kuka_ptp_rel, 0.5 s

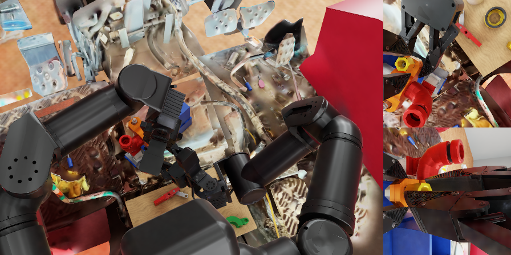R joints 98 -136 -42 -120 -63 -33 -62, 444 -53 164, 87 38 -31, 40 -92 0, 38. L joints 75 179 76 -73 -11 -55 -77, 423 -64 232, 21 11 -97, 58 78 21, 29. Camera 7 4 1167, 41 -16 -90, -38 -93 0

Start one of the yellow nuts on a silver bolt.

R: GRIP(0.0)
L: PTP_REL {A1 0.88, A2 -7.57, A3 2.25, A4 -10.81, A5 -1.75, A6 12.35, A7 1.82}
L: GRIP(29.9)
